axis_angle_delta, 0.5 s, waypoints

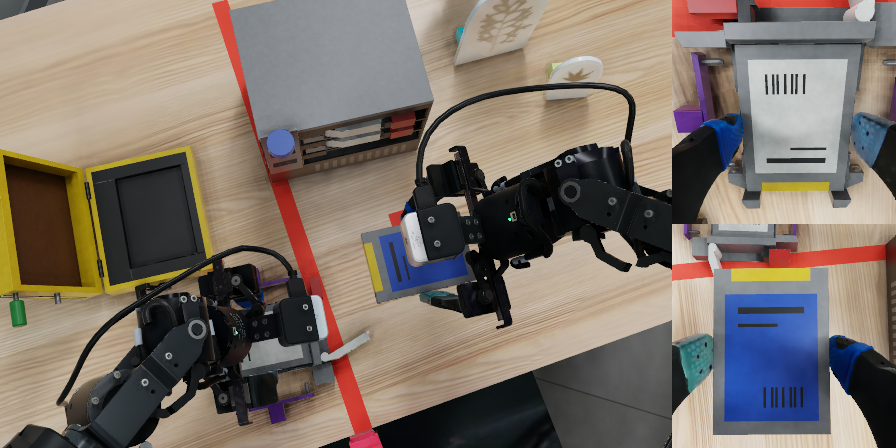R 227 -120 113, 9 60 -79, 99 -13 2, 70. L 213 55 21, -4 -27 -96, -99 15 0, 70. Camera 137 -2 817, 21 -8 -98, -35 -94 0

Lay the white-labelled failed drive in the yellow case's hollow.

right gripper: 2.9
left position: -0.1 0.1 1.8; rotation: 0.07 0.00 1.00 0.7; gripper: 2.8
